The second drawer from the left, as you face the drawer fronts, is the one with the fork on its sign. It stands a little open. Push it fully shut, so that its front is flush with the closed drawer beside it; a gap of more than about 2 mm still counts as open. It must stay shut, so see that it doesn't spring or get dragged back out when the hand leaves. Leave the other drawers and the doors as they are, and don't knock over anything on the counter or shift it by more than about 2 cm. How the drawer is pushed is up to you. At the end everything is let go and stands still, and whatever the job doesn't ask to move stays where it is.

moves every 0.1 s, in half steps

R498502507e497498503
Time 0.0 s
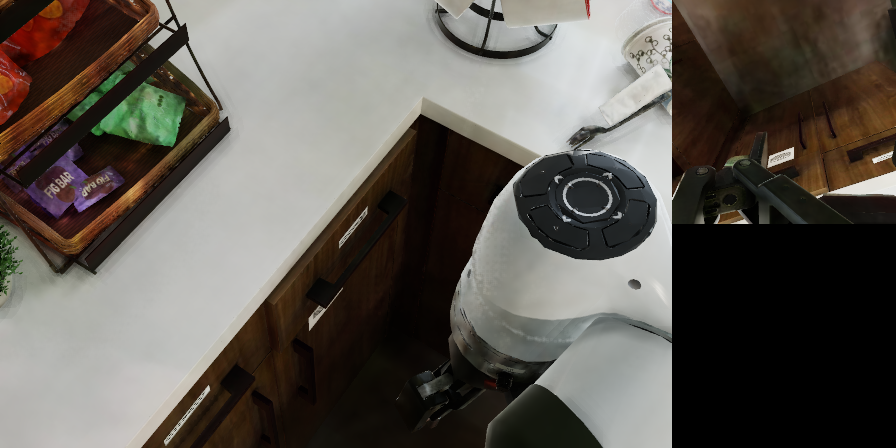C556 R527675321498600509412503452087e617602232

R493506523502498499500e487490513
R486512551506498500500e471480527
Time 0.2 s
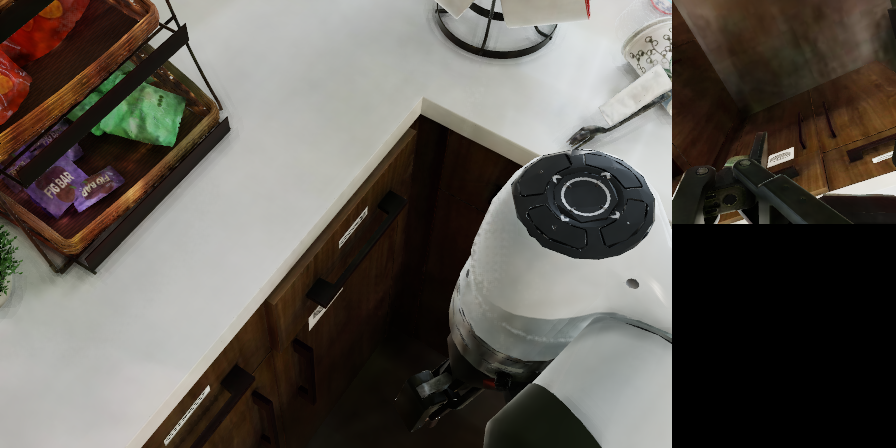C556 R527675322498600509412502452087e616601233

R477520586510494499500e452466546
R472532622514492497500e430456568
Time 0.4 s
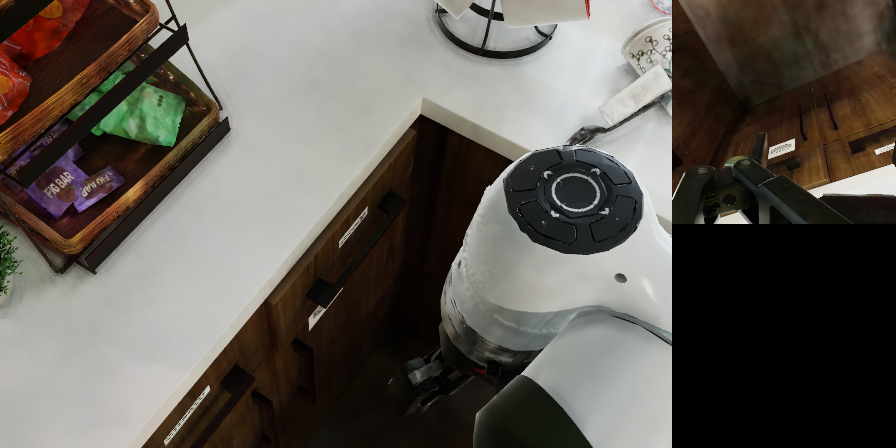C556 R525677327497599513412503452087e614600235

R465544651516488497500e413448593
R458556675516484497500e399446619
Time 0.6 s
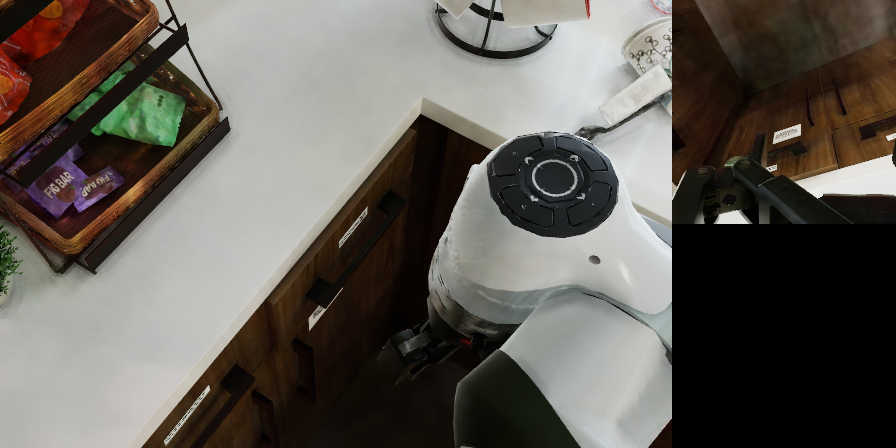C556 R523680338496598518414506450087e609597241

R453570689516480497500e392448647
R450586701515476499500e389456671
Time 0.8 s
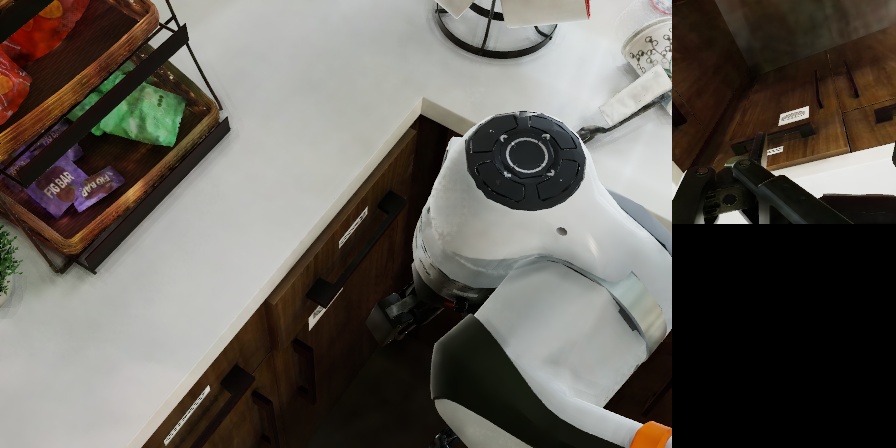C556 R521685351495597523416508447087e602593249

R449602703515474501500e395470692
R449618703514472504500e402488709
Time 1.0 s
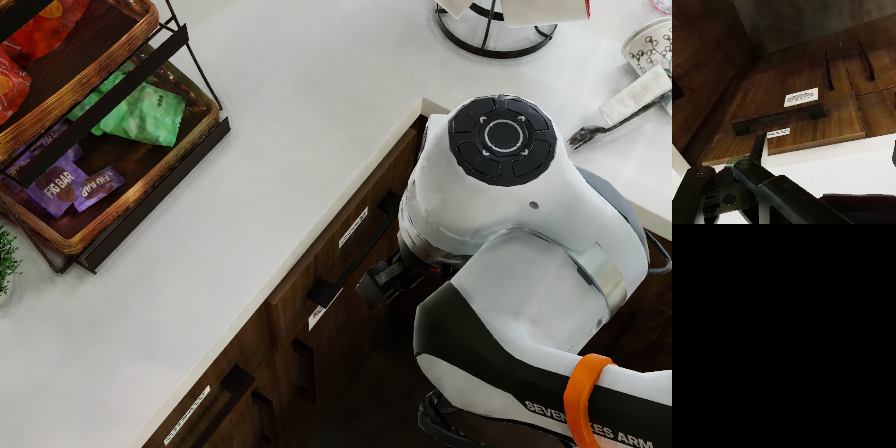C556 R518692365493596527419510442087e595591261

R453632696513470508500e415510721
R455644684513468513500e432530728
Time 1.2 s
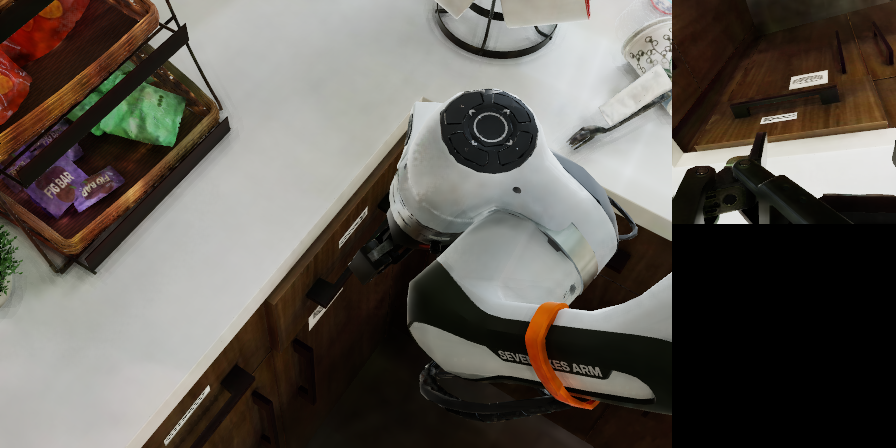C556 R516702378489595530423511437087e590591276

R461652670512466515500e449552729
R468656655513468519500e466572723
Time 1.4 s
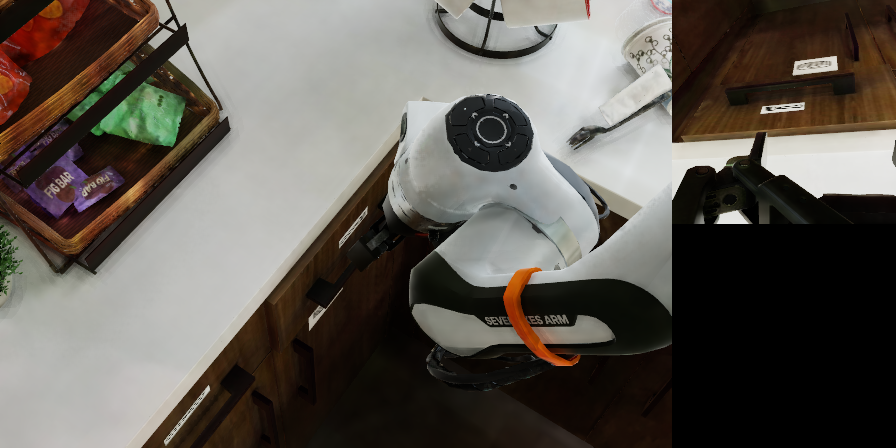C556 R514713389483593532427510432087e586594291

R472652634512470523500e487590716
R474646615512472530500e505602699
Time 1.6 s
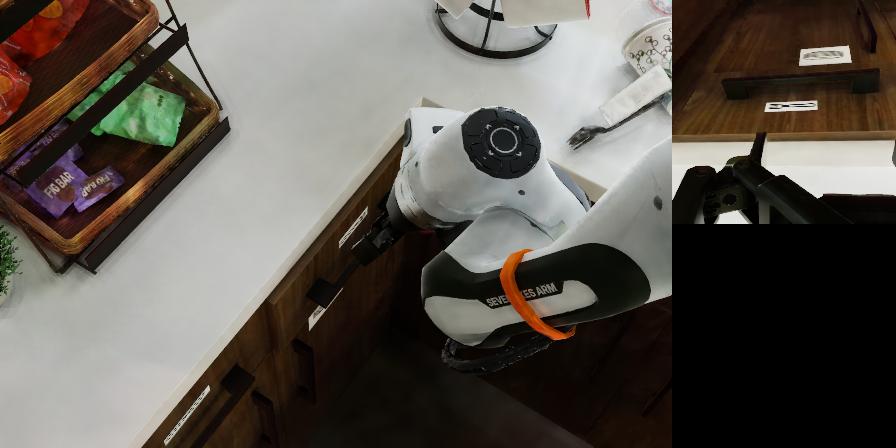C556 R514722397478592533431509429087e585597302

R475634593513476532500e517612680
R477620575513478532500e527616658
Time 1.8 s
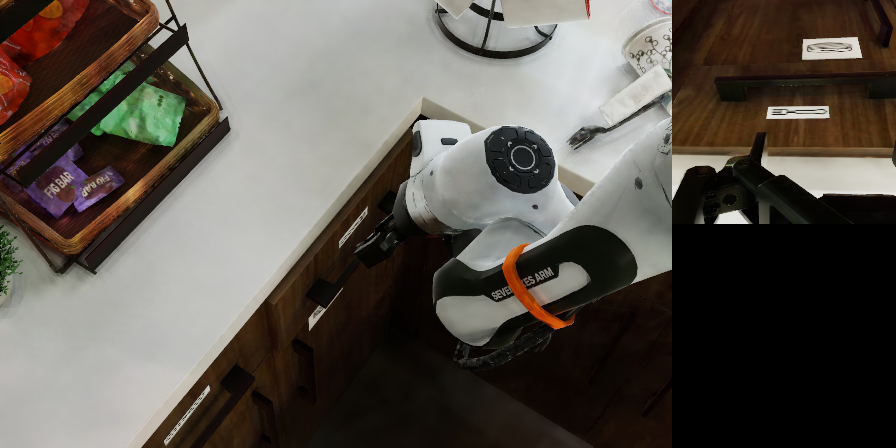C556 R513735404467588535436506424087e586607318

R480604560513482532500e533614634
R485586549512488530500e536606610
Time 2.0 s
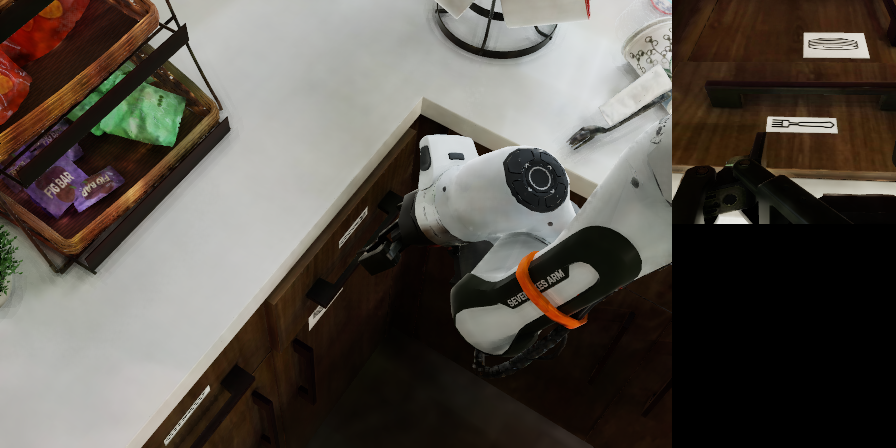C556 R513743407459584535439503421087e588614328

R488568540510494528500e532594586
R489548531510494522500e526576565
